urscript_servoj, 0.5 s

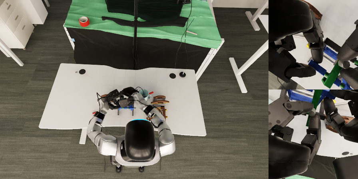R joints -54 -6 44 33 -28 13 21, 339 84 140, -21 31 -93, 72 69 7, 9, tips 4 75 128, 3 93 124, -44 44 62. L joints -32 37 -27 12 3 49 -34, 306 123 109, -40 -63 -67, -87 2 50, 13, tips 18 -72 127, 17 -87 130, -33 -36 59. Camera -133 37 1129, 50 -3 -87, -1 -100 2
servoj([-0.9445, -0.0972, 0.7654, 0.5769, -0.4832, 0.2266, 0.3605]) # right
rq_move(231) # right
set_thumb([0.004, 0.075, 0.128]) # right
set_index([0.003, 0.093, 0.124]) # right
set_middle([-0.044, 0.044, 0.062]) # right
servoj([-0.5618, 0.6510, -0.4642, 0.2014, 0.0598, 0.8574, -0.5932]) # left
rq_move(222) # left
set_thumb([0.018, -0.072, 0.127]) # left
set_index([0.017, -0.087, 0.130]) # left
set_middle([-0.033, -0.036, 0.059]) # left

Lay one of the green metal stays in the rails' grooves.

servoj([-0.9514, -0.0706, 0.7805, 0.6080, -0.4998, 0.2193, 0.3282]) # right
rq_move(255) # right
servoj([-0.5907, 0.6618, -0.4632, 0.2361, 0.0591, 0.8597, -0.6088]) # left
rq_move(255) # left
set_index([0.017, -0.088, 0.130]) # left
